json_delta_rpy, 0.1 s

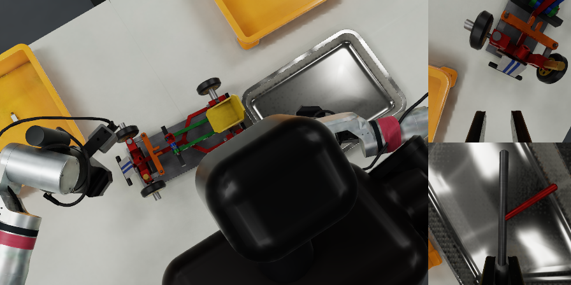R 198 -258 67, 30 -26 -92, -80 46 -39, 13. L 341 203 164, -3 -21 -98, -93 -36 10, 27. Camera 89 63 1285, 15 -9 -98, -53 -85 0

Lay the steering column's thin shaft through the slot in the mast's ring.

{"right": {"position": {"x": 8.6, "y": -1.6, "z": 3.2}, "rotation": {"roll": -0.5, "pitch": -1.5, "yaw": 1.9}, "grip": 0.00}, "left": {"grip": 0.56}}
